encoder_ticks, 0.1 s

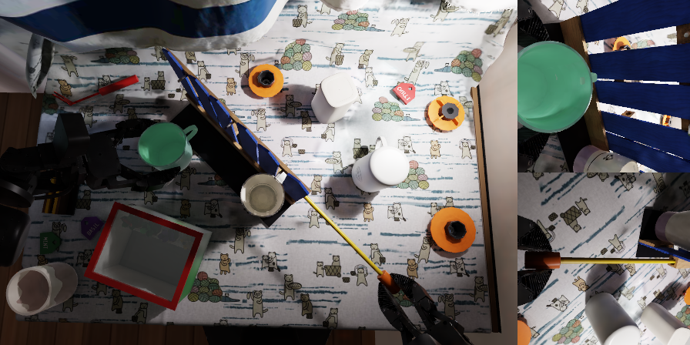R joints 84 -23 5 -137 32 15 1, 48 -205 114, 54 17 -83, 68 -67 31, 20. L joints 25 38 -2 -99 5 1 -53, 290 210 86, 30 -74 -60, -90 -42 7, 84. Camera 157 24 691, 15 2 -99, 2 -100 -1
3005,1789,2103,485,2407,2217,2062,20,2331,2477,2025,927,2108,2059,1451,84

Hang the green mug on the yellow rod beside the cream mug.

3005,1789,2103,485,2407,2217,2062,16,2378,2446,2018,855,2100,2103,1498,43
